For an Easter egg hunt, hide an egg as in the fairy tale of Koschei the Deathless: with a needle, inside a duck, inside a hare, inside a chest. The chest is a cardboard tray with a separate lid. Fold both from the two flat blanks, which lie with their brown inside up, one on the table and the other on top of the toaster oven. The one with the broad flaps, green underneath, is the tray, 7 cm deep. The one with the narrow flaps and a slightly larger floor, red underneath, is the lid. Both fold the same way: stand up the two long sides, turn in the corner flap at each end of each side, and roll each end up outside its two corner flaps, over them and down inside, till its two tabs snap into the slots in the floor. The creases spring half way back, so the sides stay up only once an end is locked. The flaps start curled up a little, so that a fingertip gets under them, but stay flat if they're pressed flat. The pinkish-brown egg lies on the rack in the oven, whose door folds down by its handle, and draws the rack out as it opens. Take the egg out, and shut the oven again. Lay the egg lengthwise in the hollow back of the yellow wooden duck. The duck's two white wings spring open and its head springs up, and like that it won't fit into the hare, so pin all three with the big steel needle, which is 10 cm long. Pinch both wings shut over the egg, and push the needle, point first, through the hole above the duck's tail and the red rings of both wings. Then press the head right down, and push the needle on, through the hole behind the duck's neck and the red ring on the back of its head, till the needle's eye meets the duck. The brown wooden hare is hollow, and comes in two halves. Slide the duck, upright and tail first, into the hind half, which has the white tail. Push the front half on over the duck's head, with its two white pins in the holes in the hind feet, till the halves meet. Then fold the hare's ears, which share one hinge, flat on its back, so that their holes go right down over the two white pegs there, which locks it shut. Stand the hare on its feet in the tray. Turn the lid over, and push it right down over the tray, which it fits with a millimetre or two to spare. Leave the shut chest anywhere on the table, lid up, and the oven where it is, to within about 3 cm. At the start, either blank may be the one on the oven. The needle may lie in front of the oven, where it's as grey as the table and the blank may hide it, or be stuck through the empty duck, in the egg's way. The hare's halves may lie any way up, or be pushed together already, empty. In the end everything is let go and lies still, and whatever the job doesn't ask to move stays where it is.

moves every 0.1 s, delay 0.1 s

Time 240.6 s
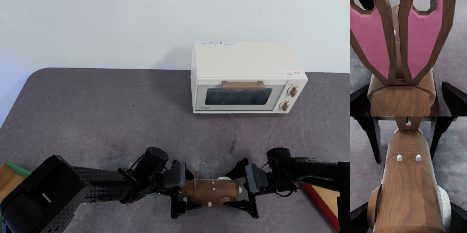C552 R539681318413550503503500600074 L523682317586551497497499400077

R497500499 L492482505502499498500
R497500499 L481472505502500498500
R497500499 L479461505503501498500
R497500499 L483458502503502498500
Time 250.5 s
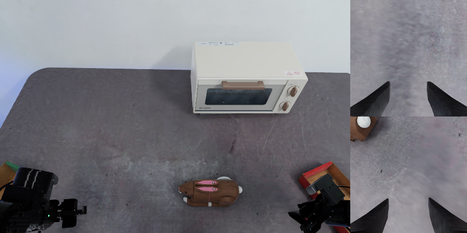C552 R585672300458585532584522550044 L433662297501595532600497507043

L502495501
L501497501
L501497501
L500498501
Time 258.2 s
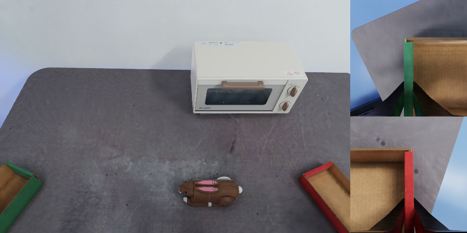C552 R639682280547586519537500407008 L367674284476597509539501592008

R499501500500499501492 L501501500500500500493
hold
hold
hold
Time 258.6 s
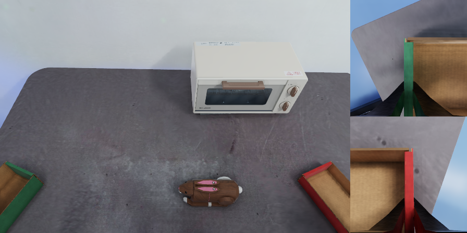C552 R639682280546586519538501407008 L367674284475596509539501592008

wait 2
L511486507500503499493
L521472514500506499493
L530476518500508499493
L532489518500507500493
L533497518499507499493
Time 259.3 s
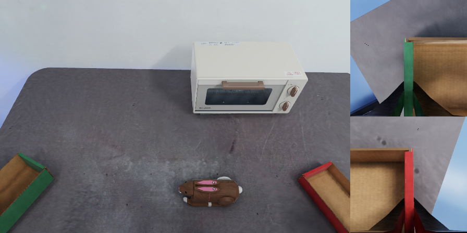C552 R639682280546586519538501407008 L375668291477597512548501588008

L519497510500503499493
L519497510500503500493
L525498515500505500493
L531498519500507500493
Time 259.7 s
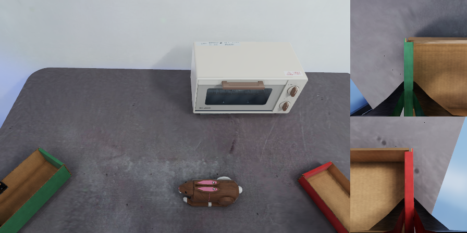C552 R639682280546586519538501407008 L385668296478597513555501584008

L519498511500503500493
L519497510500503500493
L524497514500505501493
L530497519500507500493
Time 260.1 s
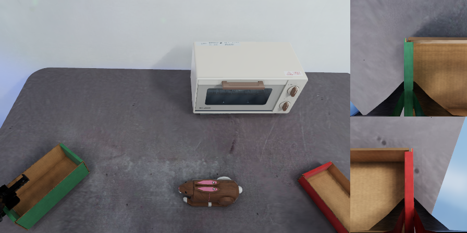C552 R639682280546586519538501407008 L395668302480597514562501578008

L517496512500503501493
L517496512500503501493
L524496516500505501493
L530496521501507500493
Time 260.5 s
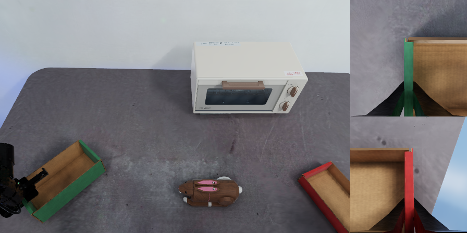C552 R639682280546586519538501407008 L405668308481597516569502573008

L517496513501503501493
L517496513501503501493
L523495517501505501493
L530496521501507501493
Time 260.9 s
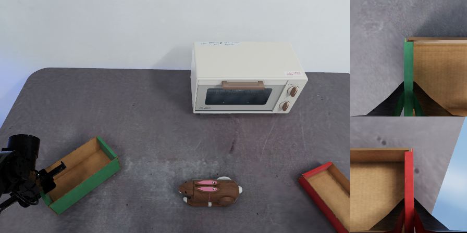C552 R639682280546587519538501407008 L414668314483597517574502567008

L517496514501504501493
L516496514501504501493
L523495518501505501493
L530495521501507501493
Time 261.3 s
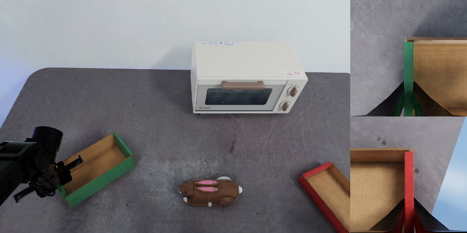C552 R639682280546587519538501407008 L424668320484597518580502560008

L517496513501504501493
L517496513501504501493
L523496518501506501493
L530496522501507500493
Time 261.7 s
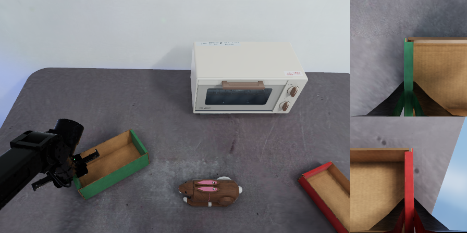C552 R639682280546587519538501407008 L433668326486597519585502553008

L517496514501504500493
L518496513501504501493
L524496517501506501493
L531496521501508500493
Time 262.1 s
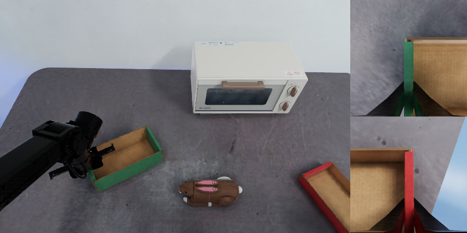C552 R639682280546587519538501407008 L443668332488597521589501546008

L517496513501504500493
L518497513501504501493
L524496517501506501493
L531496521501508500493
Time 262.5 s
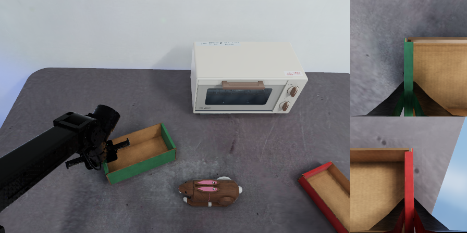C552 R639682280546587519538501407008 L452667338489597523592501539008

L518497513500505500493
L517498512500505501493
L524497516500507501493
L529497520501509500493
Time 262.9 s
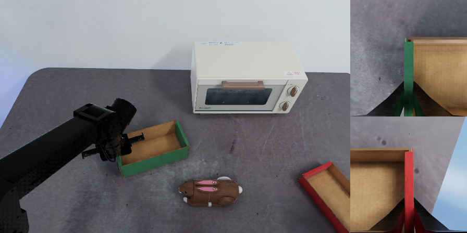C552 R639682280546587519538501407008 L462667344492597524595500532008

L517498512500506501493
L512504509500504501493
L511509508500504501493
L512510509501504500493
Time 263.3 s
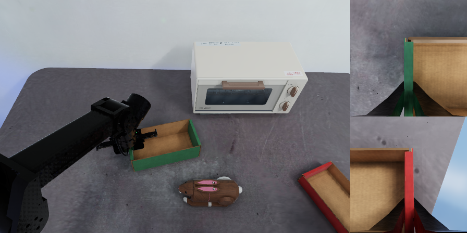C552 R639682280546587519538501407008 L470669349493597525597500524008

L510507509501503500493
L508504509501503500493
L506503507
L504502505
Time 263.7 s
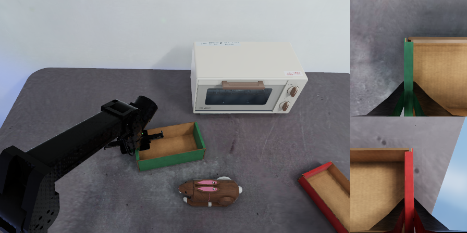C552 R639682280546587519538501407008 L474673351494597525598501521008

L503503504
L501504503
L500505503
L499506501
